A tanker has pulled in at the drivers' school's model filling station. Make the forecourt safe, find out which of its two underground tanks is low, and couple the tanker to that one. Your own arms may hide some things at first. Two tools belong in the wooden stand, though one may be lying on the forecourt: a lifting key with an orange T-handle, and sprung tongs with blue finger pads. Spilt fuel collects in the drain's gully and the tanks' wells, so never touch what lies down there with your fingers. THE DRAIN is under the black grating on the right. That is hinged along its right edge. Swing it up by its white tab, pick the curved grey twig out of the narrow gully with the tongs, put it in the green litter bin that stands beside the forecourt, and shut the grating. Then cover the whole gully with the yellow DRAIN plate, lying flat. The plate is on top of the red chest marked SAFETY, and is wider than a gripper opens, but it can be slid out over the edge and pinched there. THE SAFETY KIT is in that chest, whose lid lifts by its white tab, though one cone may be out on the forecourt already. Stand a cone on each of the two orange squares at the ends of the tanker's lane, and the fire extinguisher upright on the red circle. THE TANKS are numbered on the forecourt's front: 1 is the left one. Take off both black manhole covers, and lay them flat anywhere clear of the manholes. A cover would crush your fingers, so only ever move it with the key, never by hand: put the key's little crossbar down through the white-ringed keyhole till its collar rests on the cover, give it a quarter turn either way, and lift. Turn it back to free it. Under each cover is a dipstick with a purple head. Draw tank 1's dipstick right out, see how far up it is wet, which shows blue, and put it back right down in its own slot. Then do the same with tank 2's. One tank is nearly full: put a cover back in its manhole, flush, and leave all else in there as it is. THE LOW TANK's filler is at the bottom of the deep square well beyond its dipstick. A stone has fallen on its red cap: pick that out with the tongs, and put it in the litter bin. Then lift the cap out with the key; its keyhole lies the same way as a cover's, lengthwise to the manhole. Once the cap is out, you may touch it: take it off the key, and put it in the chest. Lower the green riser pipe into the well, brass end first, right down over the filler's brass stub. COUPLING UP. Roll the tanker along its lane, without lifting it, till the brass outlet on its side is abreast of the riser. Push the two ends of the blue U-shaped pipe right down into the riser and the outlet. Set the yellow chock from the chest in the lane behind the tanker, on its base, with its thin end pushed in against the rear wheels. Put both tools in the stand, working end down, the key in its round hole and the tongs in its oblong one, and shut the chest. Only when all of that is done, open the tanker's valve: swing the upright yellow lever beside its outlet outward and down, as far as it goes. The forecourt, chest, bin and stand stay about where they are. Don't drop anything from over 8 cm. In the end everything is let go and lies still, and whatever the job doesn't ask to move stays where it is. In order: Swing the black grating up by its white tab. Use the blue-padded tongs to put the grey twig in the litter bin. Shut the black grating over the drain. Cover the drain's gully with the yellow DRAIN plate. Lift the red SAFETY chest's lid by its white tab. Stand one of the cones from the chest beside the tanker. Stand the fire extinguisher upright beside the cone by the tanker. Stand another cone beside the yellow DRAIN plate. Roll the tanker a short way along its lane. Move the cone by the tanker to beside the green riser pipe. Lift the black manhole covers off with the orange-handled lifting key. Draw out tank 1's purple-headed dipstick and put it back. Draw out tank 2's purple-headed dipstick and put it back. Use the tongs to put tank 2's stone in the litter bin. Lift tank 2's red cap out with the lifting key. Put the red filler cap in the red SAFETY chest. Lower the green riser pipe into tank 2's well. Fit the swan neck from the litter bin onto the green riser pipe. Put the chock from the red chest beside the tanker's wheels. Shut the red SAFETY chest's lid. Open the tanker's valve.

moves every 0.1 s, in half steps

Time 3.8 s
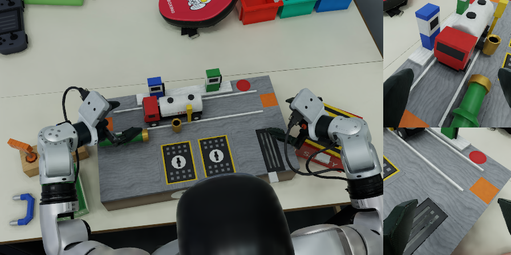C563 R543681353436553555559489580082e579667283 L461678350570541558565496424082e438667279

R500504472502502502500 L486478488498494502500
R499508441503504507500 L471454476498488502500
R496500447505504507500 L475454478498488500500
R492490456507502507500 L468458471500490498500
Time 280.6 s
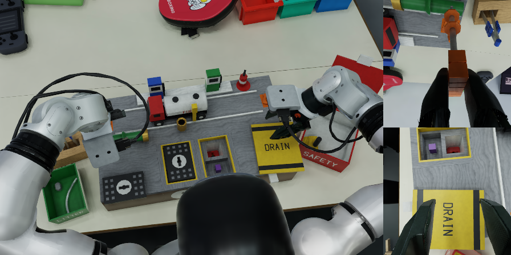C563 R536673340445583495490500600045e577625299 L450658337483588544406499467013e439611277

L592500504500506498490
L594500504500506498490
L581500502
L581500502
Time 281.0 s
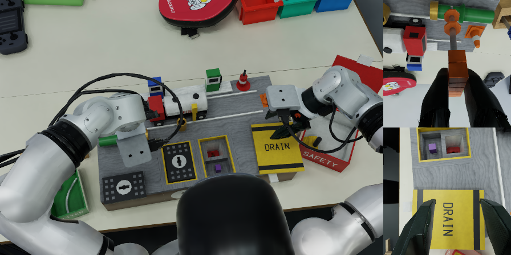C563 R536673340445583495490500600045e577625299 L464659337484588544405498469013e444608282

L585502502503504496490
L566502502
L563502501
L566504502500504498490
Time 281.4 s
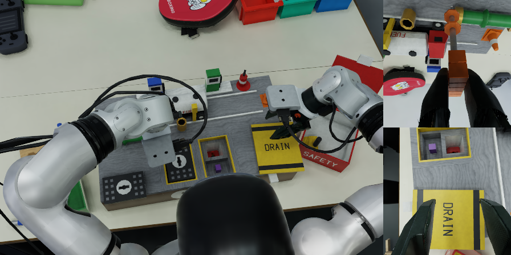C563 R536673340445583495490500600045e577625299 L475660338484588545405498470013e450606286

L577506501498506498490
L573508501499506496490
L564506503
L560506503501502496490
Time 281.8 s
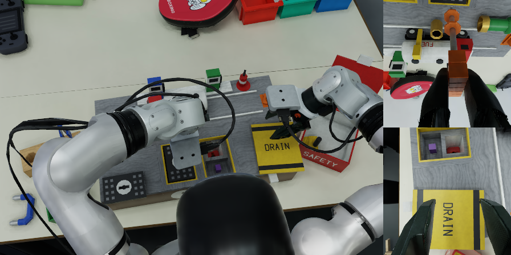C563 R536673340445583495490500600045e577625299 L487662338486588545403498474013e458605291

L556506502501504496490
L550506501
L546506503
L542508502501504496490
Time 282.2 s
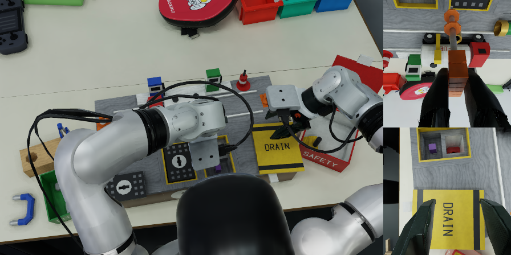C563 R536673340445583495490500600045e577625299 L495663338487588546403498476013e464605293

L540506504
L538508502501504496490
L540508502
L538510502500504498490
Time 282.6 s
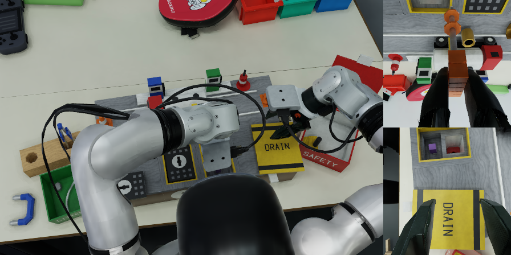C563 R536673340445583495490500600045e577625299 L501665338488588546403498478013e469606295

L538512502498504498490
L536514501499504496490
L530516500499504496490
L526518502
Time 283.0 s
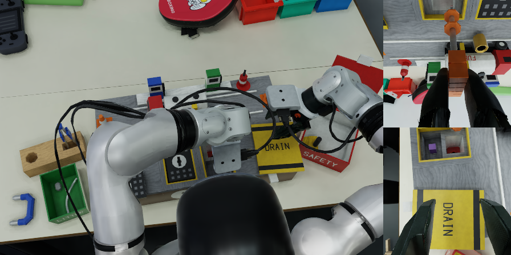C563 R536673340445583495490500600045e577625299 L505667339488588546402498480013e472608297

L520514501
L514514502
L508512501
L506516501
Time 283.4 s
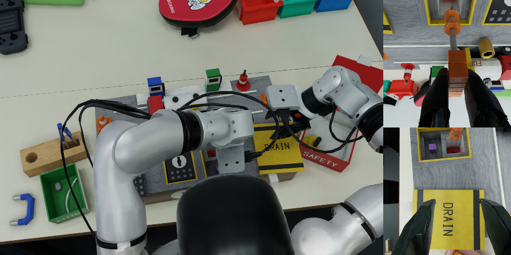C563 R536673340445583495490500600045e577625299 L507670339490588546402499480013e474610298

L502518500
L502518500
L502512502
L504506501
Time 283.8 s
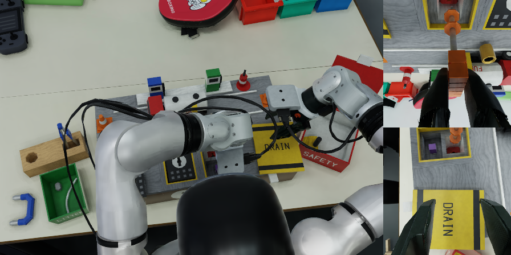C563 R536673340445583495490500600045e577625299 L507673339490589545402499479013e475611299

L504502501
hold
hold
hold
hold
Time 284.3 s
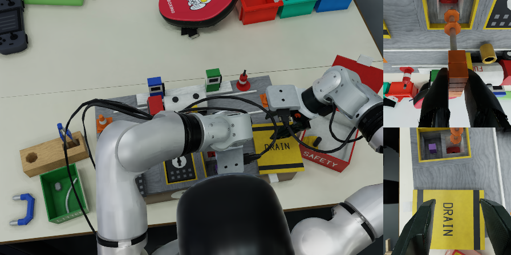C563 R536673340445583495490500600045e577625299 L507673339490588546402499480013e475611299

hold
hold
hold
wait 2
L500512498
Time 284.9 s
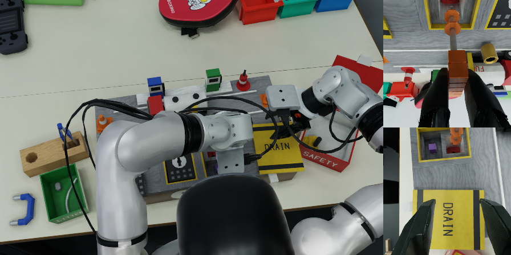C563 R536673340445583495490500600045e577625299 L508673339490588546402499480013e475611299

L500522498500502500490
L500530500
L495530503
L497520504
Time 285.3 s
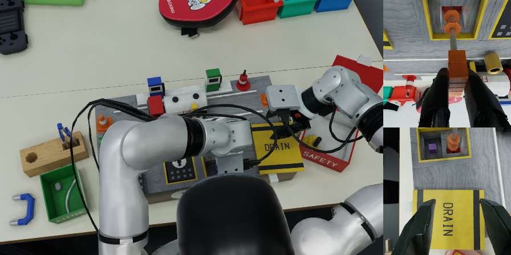C563 R536673340445583495490500600045e577625299 L508678338491589545402500482013e475613301

L495518503
L495518503
L496520501
L498512502
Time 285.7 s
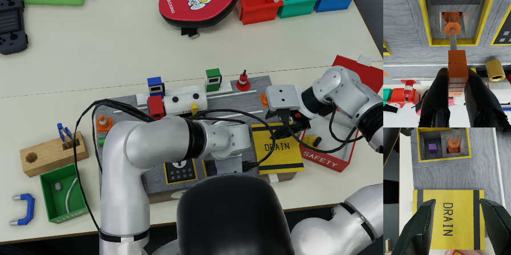C563 R536673340445583495490500600045e577625299 L508681338491589546402500482013e476615302

L496512501
L495514503
L495516503
L498514502
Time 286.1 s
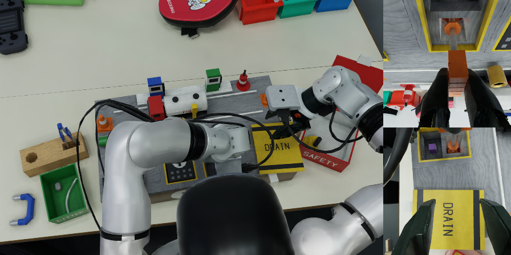C563 R536673340445583495490500600045e577625299 L508684338491589545402500482013e477616302

L495506503
L495502503
L495500503
L495500503
L496500501
L496500501
L498500502
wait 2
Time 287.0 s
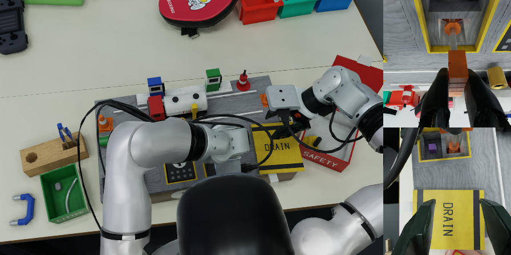C563 R536673340445583495490500600045e577625299 L508684338491588546402499481013e477617303

hold
L498500502
L495500503
L495506503
L498512502
L500512502
L502512500
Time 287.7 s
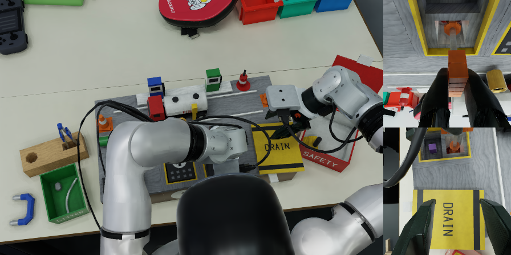C563 R536673340445583495490500600045e577625299 L507686339491588546402499481013e477617303

L502514500
L502512500
L500506502
hold
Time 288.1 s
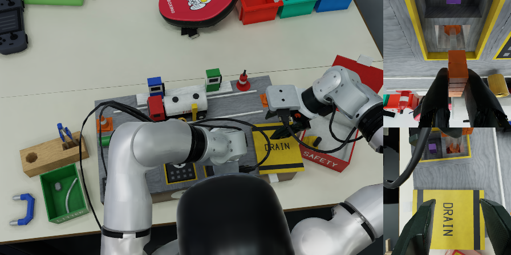C563 R536673340445583495490500600045e577625299 L507688339491588546402499481013e477618304

hold
hold
L502502500500516502490
L502502498500534502490
L502502498500546502490
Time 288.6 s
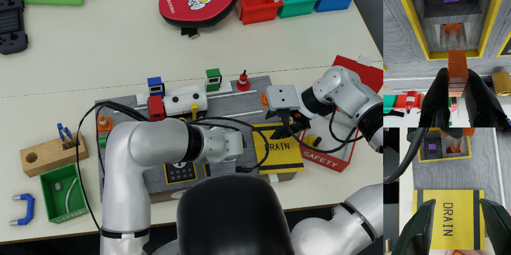C563 R536673340445583495490500600045e577625299 L508688339494588547401500488013e476618304

L503500496500548502490
L503502496502548502490
L503502494502548502490
L503502496500550502490
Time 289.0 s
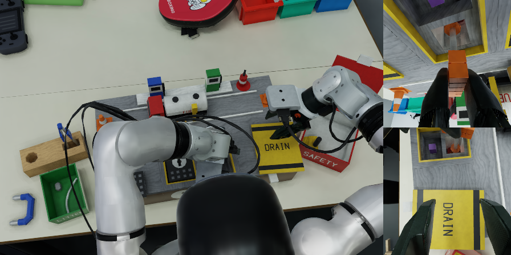C563 R536673340445583495490500600045e577625299 L508688339509588547402499520013e472616303

L503502496500550502490
L501502496500550502490
L501502496500548502490
L501502496500548502490
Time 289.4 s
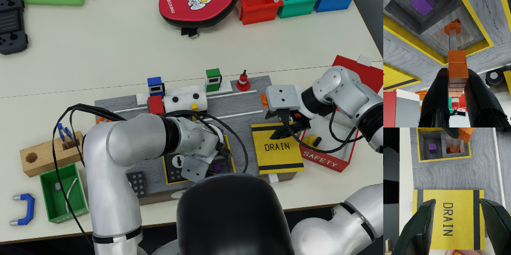C563 R536673340445583495490500600045e577625299 L508688339522588542412500547013e469615302

L501502496500548502490
L500502498502548502490e499494496
L498502498502548502490e500496498
L496502497501548504490
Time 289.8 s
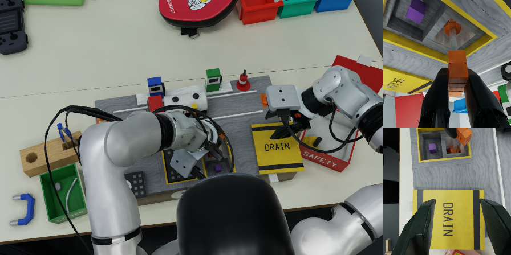C563 R536673340445583495490500600045e577625299 L509687339534588534429500571013e468615301

L498502498499548504490
L498502498499548504490
L498500500502546502490
L498500500502546502490
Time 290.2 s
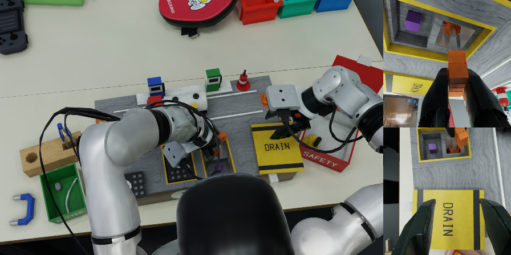C563 R536673340445583495490500600045e577625299 L509688338541588525449500586013e467615302

L498502500502548502490
L498502500502548502490
L498500500502548502490
L498500500502530502490e493514507
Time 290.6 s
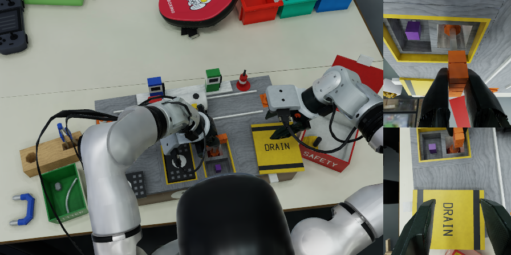C563 R536673340445583495490500600045e577625299 L509688338547588511478499597013e467617303

L498500502502514502490e492510503
hold
hold
hold
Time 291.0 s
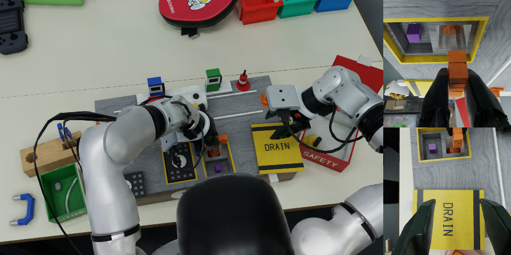C563 R536673340445583495490500600045e577625299 L509688338547588510482499598013e466618303

hold
R490506497500504514500 L496488499
R481512491500508528500 L496476499
R470512485500508540500 L498460498
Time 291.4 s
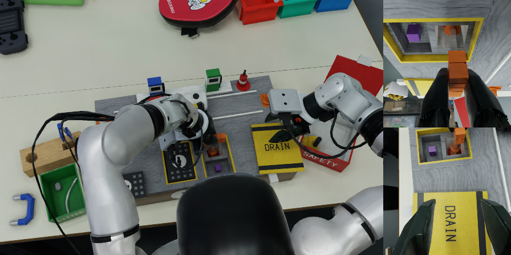C563 R536675339440580496493500600045e578626298 L508686338546588510481499598013e466618303

R464506487502506543500 L502452498
R464504487504506543500 L504448499
R465506489502508543500 L502448498
R466504487502508543500 L502446498
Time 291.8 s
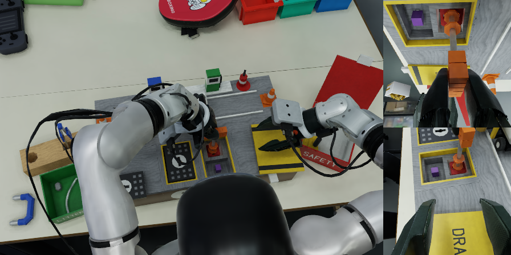C563 R531679336421562500499499600045e581631296 L508677338545589510482498598013e466613300

R467506489502508543500 L502446500
R466506487502508543500 L502446500
R467506489502508543500 L502446500
R469506489502510543500 L502460498501504496490
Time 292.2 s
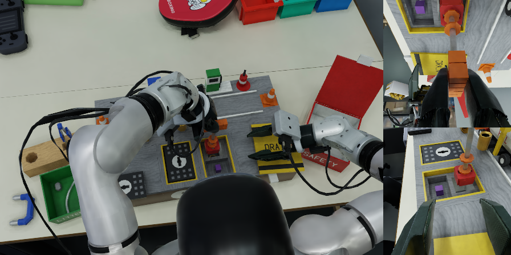C563 R525682333409542504504500600045e581636296 L507669338544589510482499598013e466609297

R471506492504510543500 L502474498501510496490
R482500495502508529500 L499484496501516496490
R492494501502504514500 L491488495502518498490
R499492504 L485492490502518498490
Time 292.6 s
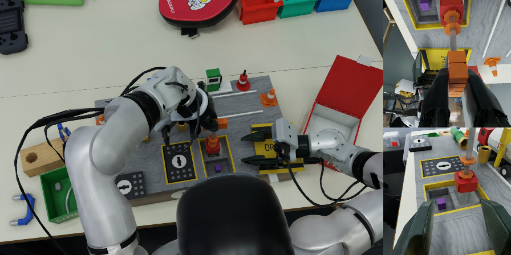C563 R522683332404528507507499600045e581641297 L507667337547588506490499599013e465608297

R502496502 L483498489502514500490
L488502486500514500490
L488500486500514500490
L488498486500516498490
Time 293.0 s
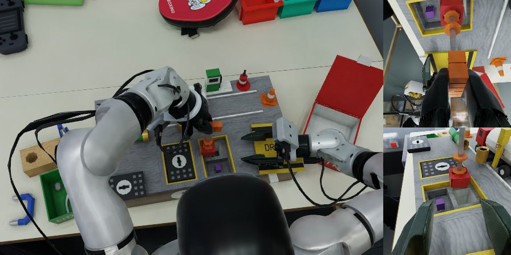C563 R522683332404527508508500600045e581641297 L504667335547588502497499600013e463608296

L489496490500512500490
L495496493500514500490
L499494494500516500490
L502492498502512498490
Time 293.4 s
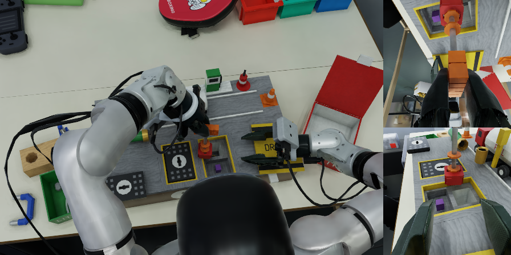C563 R522682332404527508508500600045e581641297 L503667334547588498504500600013e462609296

L502494500502506498490
L502496500
L502496500
L502496500
L502496500
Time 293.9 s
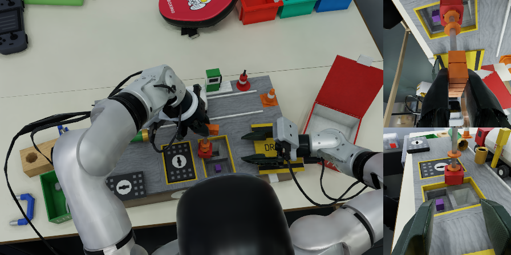C563 R522682332404527508508500600045e581641297 L503666334547588498507499600013e462609296

L502496500
hold
hold
R478506501
R457514504
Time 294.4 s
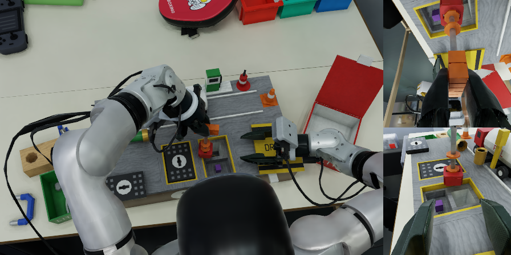C563 R521682333404526509510500600045e580641297 L503666334547588497507499600013e462609296

R441520501
R438524497501492496500
R442524495501492496500
R452522497503494496500
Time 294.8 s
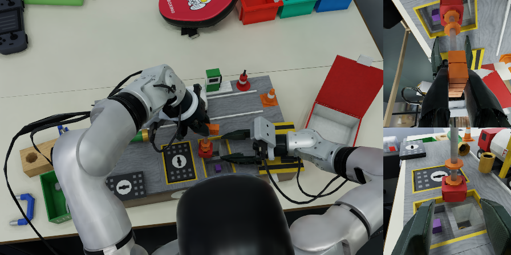C563 R510685334404526508509501600045e577644302 L503666334547588498507499600013e462609296

R462518498
R468514497503496496500
R470510496503496496500
R476508496502496498500
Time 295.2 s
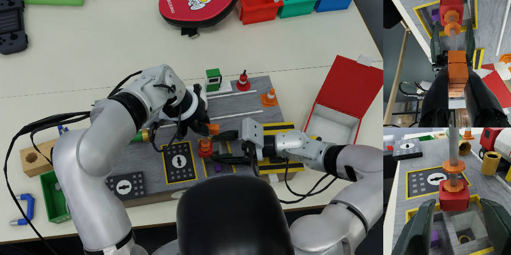C563 R506687335404527509509501600045e574646304 L503666334547588498507499600013e462609296

R479508495502494498500
R479506495502494498500
R479506495504496499500
R482504495504496499500
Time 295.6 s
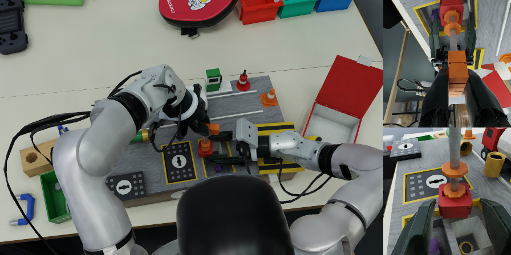C563 R503688335404527509509501600045e573647306 L503666334547588498507499600013e462609296

R485504494504494499500
R487504494504494499500
R489502494504494499500
R491500495504494499500
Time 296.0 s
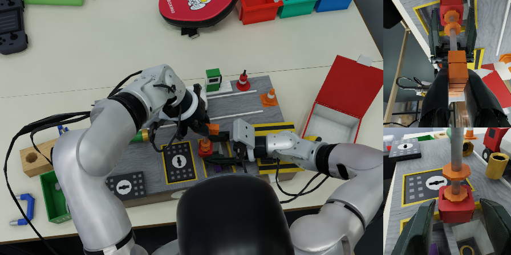C563 R502689335404527508509501600045e572648306 L503666334547588498507499600013e462609296

R493500495502496498477
R493500495502496498477
R493500493504496499487
R493498493504494499490
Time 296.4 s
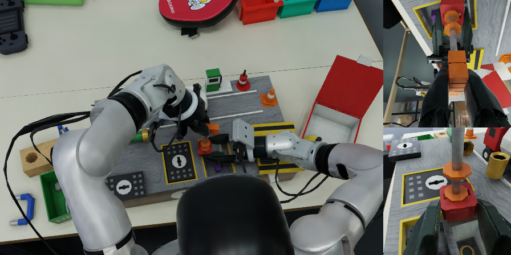C563 R501689335404527508509501600032e572648306 L503666334547588498507499600013e462609296

R495498493504494499490
R497498495502496500490
hold
hold
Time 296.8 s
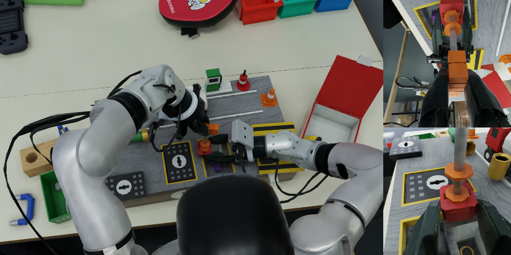C563 R501689334404528508508499600032e572648306 L503666334547588498507499600013e461608295

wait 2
L502502500500486500490
L502500500500470500490
L502502500498456498490
L502504500496452497490
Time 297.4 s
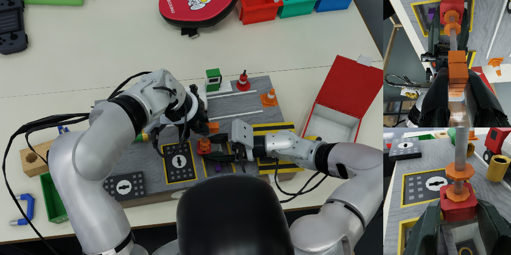C563 R501689335404527508508499600032e572648306 L503665334546588506490498599013e461606293

L502504500496452497490
L502504498496454497490
L502504500498454498490
L502504498498454498490
